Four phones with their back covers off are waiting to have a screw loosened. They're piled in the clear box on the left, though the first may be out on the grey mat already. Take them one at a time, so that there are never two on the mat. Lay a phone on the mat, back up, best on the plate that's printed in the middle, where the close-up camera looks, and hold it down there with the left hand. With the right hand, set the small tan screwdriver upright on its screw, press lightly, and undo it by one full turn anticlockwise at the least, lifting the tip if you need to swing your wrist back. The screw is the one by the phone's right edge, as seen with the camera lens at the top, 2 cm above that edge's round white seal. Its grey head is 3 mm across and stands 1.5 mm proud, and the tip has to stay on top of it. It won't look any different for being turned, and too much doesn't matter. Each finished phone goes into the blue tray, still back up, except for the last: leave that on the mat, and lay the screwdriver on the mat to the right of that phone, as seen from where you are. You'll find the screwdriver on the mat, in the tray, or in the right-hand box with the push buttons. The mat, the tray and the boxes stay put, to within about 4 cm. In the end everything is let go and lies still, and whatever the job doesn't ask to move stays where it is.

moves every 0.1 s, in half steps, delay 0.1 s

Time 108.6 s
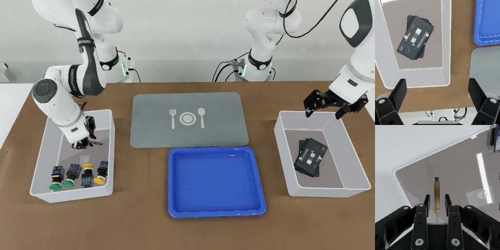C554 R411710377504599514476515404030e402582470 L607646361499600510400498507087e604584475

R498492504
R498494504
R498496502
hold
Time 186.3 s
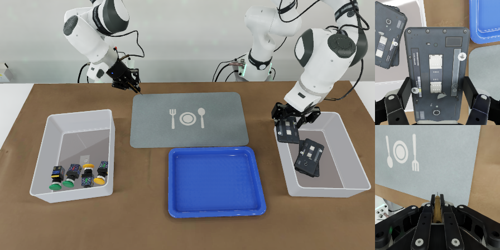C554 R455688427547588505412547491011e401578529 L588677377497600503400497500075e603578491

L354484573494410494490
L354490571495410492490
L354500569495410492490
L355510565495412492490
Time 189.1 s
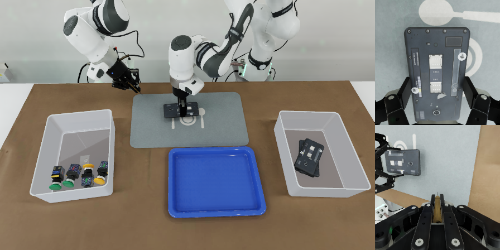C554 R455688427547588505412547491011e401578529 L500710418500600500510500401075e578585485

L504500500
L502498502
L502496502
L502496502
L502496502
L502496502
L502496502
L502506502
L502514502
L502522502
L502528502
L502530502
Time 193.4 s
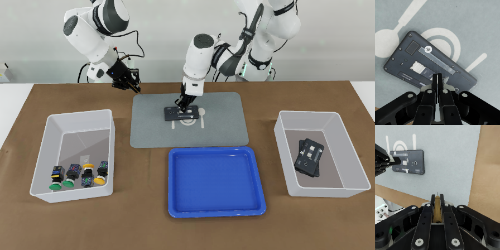C554 R455688427547588505412547491011e401578529 L502708417479598496427482434000e585581489

L517490511487572513500
L515490511489564511500
L515488511483574513500
L513488511483562511500
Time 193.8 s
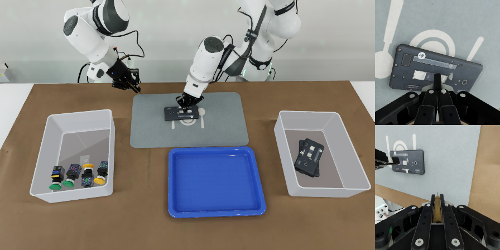C554 R455688427547588505412547491011e401578529 L503708417472596499410473465000e586581490

L515488511479572512500
L513488513481562511500
L513484511473570514500
L513484511473558512500
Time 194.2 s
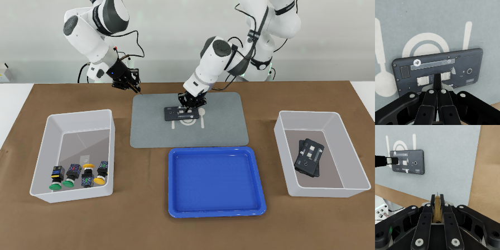C554 R455688427547588505412547491011e401578529 L504708417465594501406465501000e587580491

L513482511467564516500
L513482513469556512500
L513482513465566513500
L513482511467558512500
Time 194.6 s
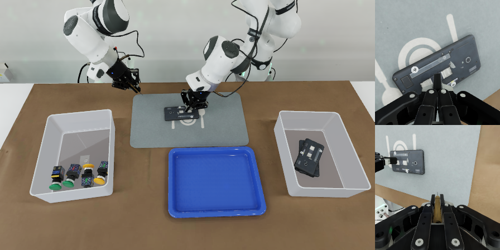C554 R455688427547588505412547491011e401578529 L505708417458591498415462536000e588580492

L513480511465566515500
L513480511469558514500
L513480511465568515500
L509480513469560514500
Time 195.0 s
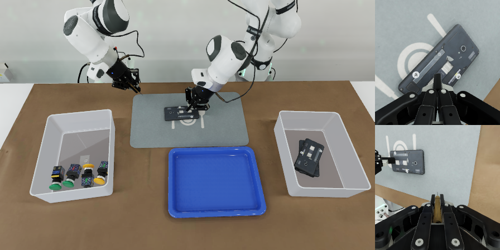C554 R455688427547588505412547491011e401578529 L507707417451587497434466567000e589579493

L509478515465570515500
L507478515471560514500
L509476513467568518500
L509474513464574519500
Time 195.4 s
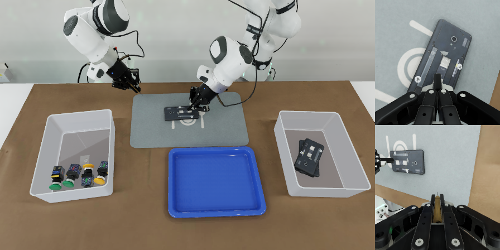C554 R455688427547588505412547491011e401578529 L508707417445584499462476589000e590579493

L507484513469564518500
L505494510477550514500
L499504510487530511500
L495514510495516508500
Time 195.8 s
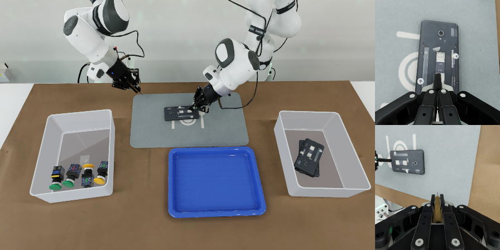C554 R455688427547588505412547491011e401578529 L510706418441580503488488599000e591579493

L493516510500508504500
L493516508
L494512504
L492510501
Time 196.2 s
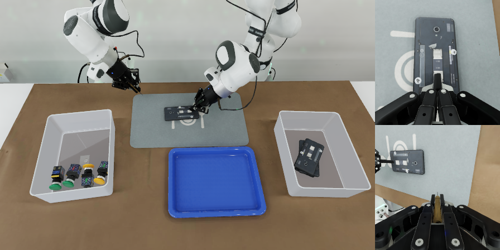C554 R455688427547588505412547491011e401578529 L510709419440580504493490599000e590579491

L492508501
L490508499
L490506499
L492506499
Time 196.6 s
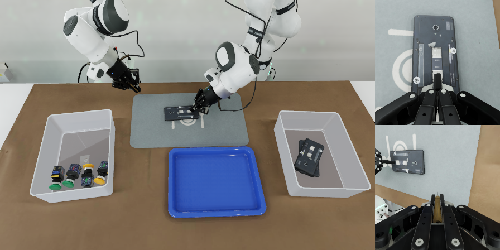C554 R455688427547588505412547491011e401578529 L510710419440580504493490599000e590579491

L492506499
L492506499
L492506499
L492506499
L492506499
L492506499
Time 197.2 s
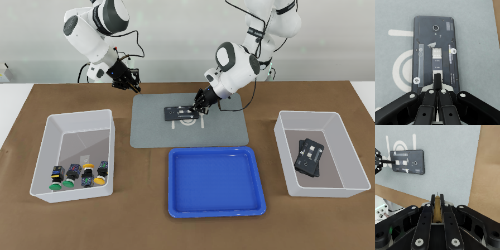C554 R455688427547588505412547491011e401578529 L510710419439579504493490599000e590580491

L492506499
L494506500
L496506500
L498506500
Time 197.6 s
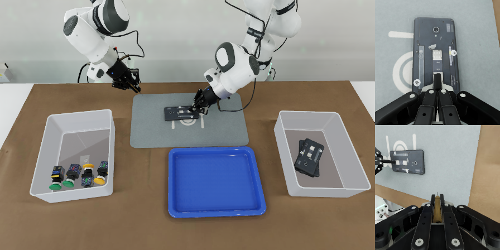C554 R455688427547588505412547491011e401578529 L509710419439579504493490599000e590580490

L500506502
L500506502
L500506502
L500506502
L502506502
L502506502
L502506502
L502506502
Re500500500 L502506502
R504500498502504502490e500500498 L502506502
R506502498504510502490e500498496 L502506502
R512506497508516503490e501498492 L502506502
R518508495512524505490e501496488 L502506502
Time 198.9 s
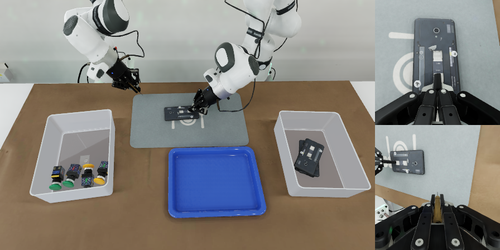C554 R455687427547588505412547493011e401578529 L509710419439579504494490599000e590580490

R525512494514530505490e501496482 L502506502
R531516490514538507490e504494478 L502506502
R535520489515542509490e506494476 L502506502
R537522489517546509490e506494474 L502506502
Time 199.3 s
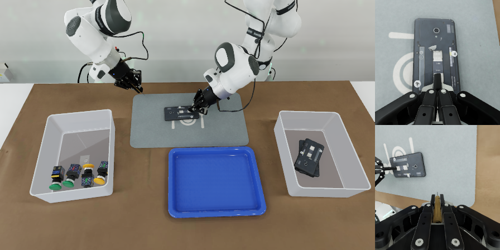C554 R458689427547588505412546511011e401577527 L509710419439579504494490599000e590580490

R541522489517550509490e508492471 L502506502
R543522489520554507490e508492469 L502506502
R547524489520556507490e510492469 L502506502
R549524492520558507490e512494467 L502506502
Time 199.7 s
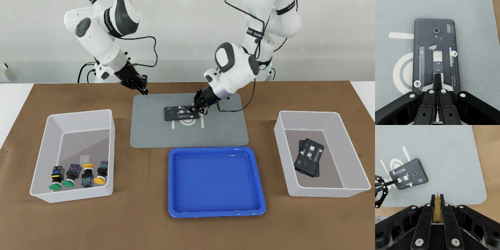C554 R463691426545589503415542533011e401576524 L509710419439579504494490599000e590580490

R551524494521560508490e512494467 L502506502
R553524494521560508490e512494467 L502506502
R552524496522560506490e514494467 L502506502
R554522496520562505490e514494467 L502506502
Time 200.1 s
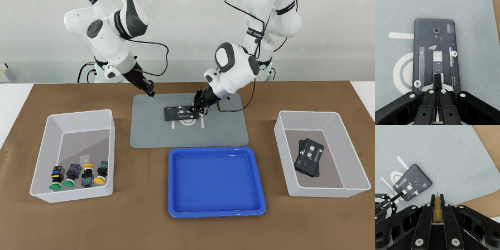C554 R471694427543590501430532564011e403576519 L509710419439579504494490599000e590580490

R554522498520562503490e514496469 L502506502
R554522502518560503490e514496469 L502506502
R552522504518558501490e516498471 L502506502
R550520504516558501490e516498473 L502506502
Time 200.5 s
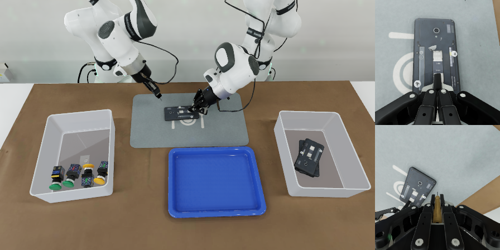C554 R478697427542591499452523585011e404575515 L509710419439579504494490599000e590580490

R548518506516556501490e518498475 L502506502
R548516506514552501490e516498475 L502506502
R546516507514548501490e516500477 L502506502
R542514505512544501490e516500479 L502506502
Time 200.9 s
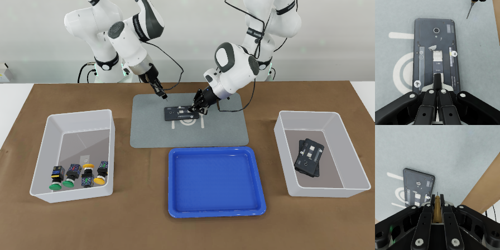C554 R484699429541591497475514596011e406575512 L509710419439579504494490599000e590580490

R538512505510540499490e515500481 L502506502
R534510505508536499490e513500485 L502506502
R530508504506530498490e511500487 L502506502
R524506502504524500490e511500491 L502506502
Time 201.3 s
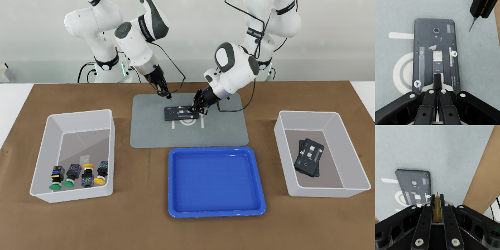C554 R488701431541591496492507599011e407575510 L509710419439579504494490599000e590580490

R520504499500518500490e509500493 L502506502
R516502497498512500490e506500496 L502506502
R512500497498508500490 L502506502
R510500497496506500490 L502506502
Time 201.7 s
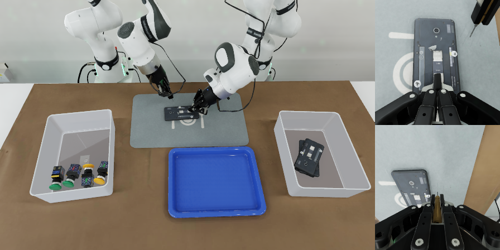C554 R489701431540591496498505600011e408575509 L509710419439579504494490599000e590580490

R510498497496504502490 L502506502
R508498497 L502506502
R508500499 L502506502
R504500498 L502506502
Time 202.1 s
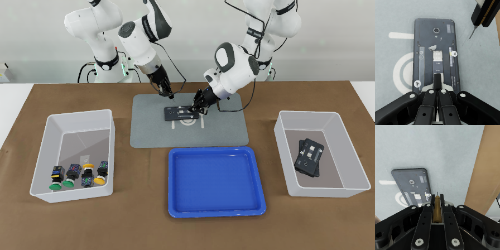C554 R490701431541591494500506600011e408575509 L509710419439579504494490599000e590580490

L502506502
R496502498 L502506502
R496502498 L502506502
R496502498 L502506502
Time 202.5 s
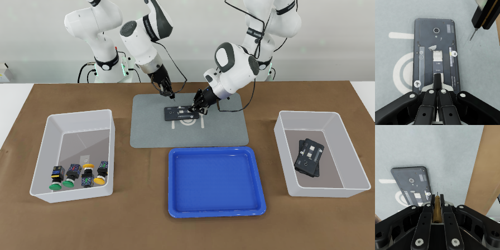C554 R491701431540591494500507600011e408575509 L509710419439579504494490599000e590580490

R496500498 L502506502
R496500498 L502506502
R496500498 L502506502
R496500498 L502506502
L502506502
L502506502
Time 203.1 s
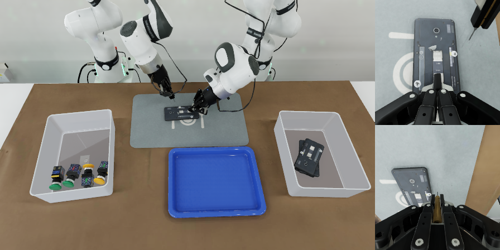C554 R490701431540591493500507600011e408575509 L509710419439579504494490599000e590580490

L502506502
L502506502
L502506502
L502506502
L502506502
L502506502
L502506502
L502506502
L502506502
L502506502
L502506502
L502506502
L502506502
L502506502
L502506502
L502506502
L502506502
L502506502
L502506502
L502506502
R502498502487504509490 L502506502
R506498506477506518490 L502506502
R509498511460510531490 L502506502
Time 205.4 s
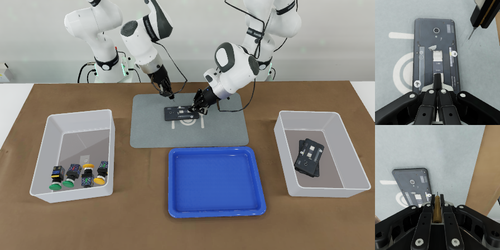C554 R491701430536593491500510600011e410575510 L509710419439579504494490599000e590580490

R509500519447512538490 L502506502
R503500520439514542490 L502506502
R493498518432514545490 L502506502
R481496507428516549490e604598724 L502506502
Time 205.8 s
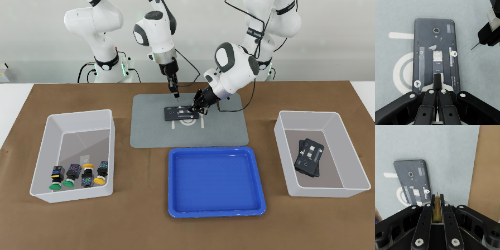C554 R496703434520594473501528596011e416577518 L509710419439579504494490599000e590580490

R476496496424516553490e612638747 L502506502
R471492486432514549490 L502506502
R474484476439512542490 L502506502
R480474470454508527490e548618640 L502506502
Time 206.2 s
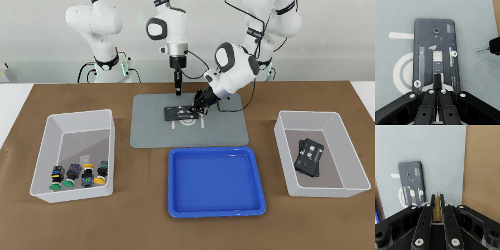C554 R496706438498586448498552586011e428588541 L509710419439579504494490599000e590580490

R490472471471504514490e528582588 L502506502
R498476478483502507490 L502506502
R503482484492500501490 L502506502
R507488488 L502506502
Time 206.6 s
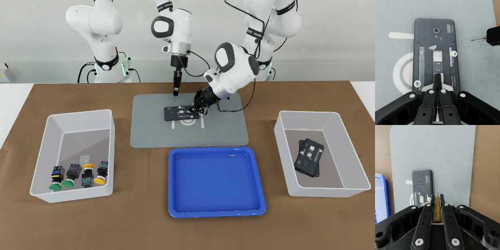C554 R493704436489577437495563577011e433599554 L509710419439579504494490599000e590580490

R509490491 L502506502
R507490492 L502506502
R504490494 L502506502
R502492496 L502506502
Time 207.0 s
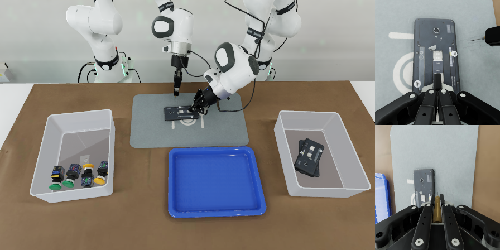C554 R494704435489577437495563578011e434600555 L509710419439579504494490599000e590580490

R500496498 L502506502
L502506502
L502506502
L502506502
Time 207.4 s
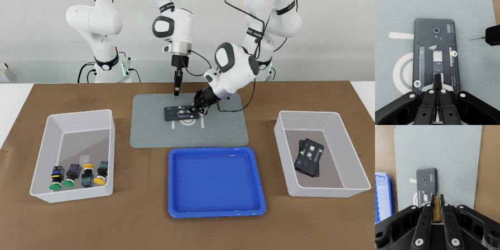C554 R494703435489575435494565576011e434602557 L509710419439579504494490599000e590580490

L502506502
L502506502
L502506502
L502506502
L502506502
L502506502
L502506502
L502506502
L502506502
L502506502
L502506502
R504498504e494492494 L502506502
R515486509506498494490e485478487 L502506502
R533468516513496489490e470460472 L502506502
R550448526521494484490e453436452 L502506502
